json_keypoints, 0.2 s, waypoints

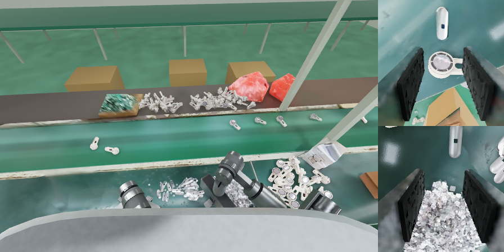R 292 -113 116, 0 0 -100, 83 56 0, 32. L 252 190 117, 0 0 -100, -39 -92 0, 32. Base. Camera 60 1 942, 66 0 -75, -1 -100 0
{"right": {"points": [292.6, -113.4, 235.8, 270.8, -127.7, 115.9, 313.8, -98.8, 115.8]}, "left": {"points": [252.5, 189.9, 236.5, 242.1, 166.3, 116.5, 262.4, 214.2, 116.6]}, "base": [0.0, 0.0, 0.000]}

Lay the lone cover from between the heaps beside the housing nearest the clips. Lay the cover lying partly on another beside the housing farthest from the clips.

{"done": true}
